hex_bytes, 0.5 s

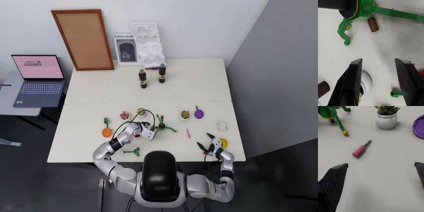R 275 986 262, -64 30 71, 75 6 65, 81. L -64 951 323, 41 85 33, -45 50 -74, 39. Camera 1030, 0 90 44, 100 -1 0

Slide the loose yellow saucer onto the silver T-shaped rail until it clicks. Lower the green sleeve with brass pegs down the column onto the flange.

74A94C5C369C7118460008228B68386F186A9B582E
